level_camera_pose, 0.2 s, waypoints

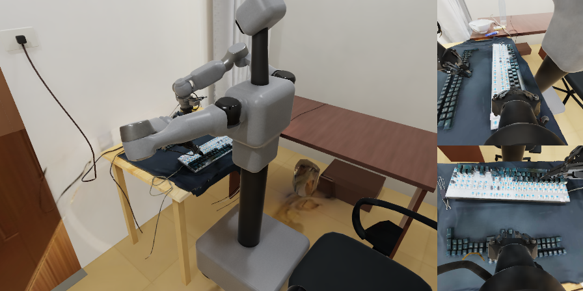R -149 820 1396, 13 98 -12, -64 0 -76, 26. L -79 796 1185, 50 76 41, 63 0 -78, 0. Camera 831, 0 53 85, 100 0 0
R463705599513598488436500424026 L480699546550576541563500422000

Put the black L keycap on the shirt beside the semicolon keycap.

R463705600513599489435500424031 L480700546550577540563500422000
